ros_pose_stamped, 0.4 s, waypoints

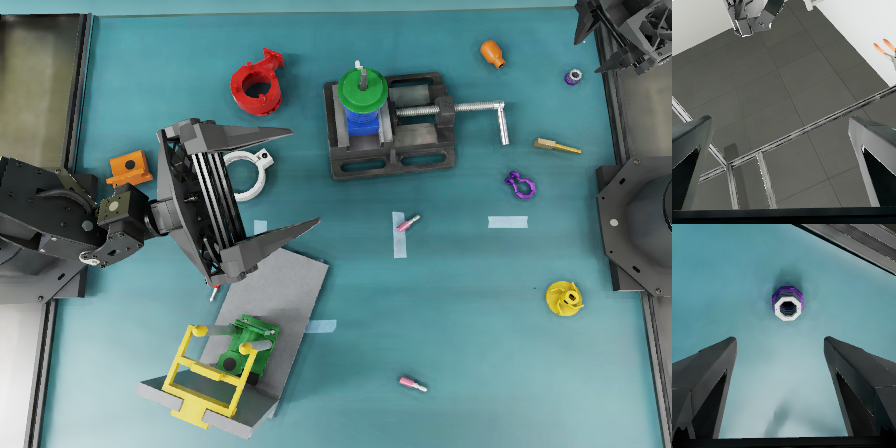R 255 -370 68, 2 1 -100, -90 -44 -2, 48. L -10 46 287, 19 -95 25, 91 27 33, 77. Camera -142 2 673, 23 2 -97, -1 -100 -2
right_pose: {position: {x: 0.2550, y: -0.3701, z: 0.0681}, orientation: {x: -0.850, y: 0.527, z: -0.006, w: 0.007}}
right_gripper: {position: 0.0482}
left_pose: {position: {x: -0.0101, y: 0.0457, z: 0.2872}, orientation: {x: 0.465, y: 0.398, z: -0.389, w: 0.689}}
left_gripper: {position: 0.0767}

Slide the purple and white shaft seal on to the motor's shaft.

right_pose: {position: {x: 0.2522, y: -0.3719, z: 0.0616}, orientation: {x: -0.850, y: 0.527, z: 0.000, w: -0.002}}
left_pose: {position: {x: -0.0104, y: 0.0454, z: 0.2870}, orientation: {x: 0.470, y: 0.398, z: -0.389, w: 0.685}}
left_gripper: {position: 0.0776}
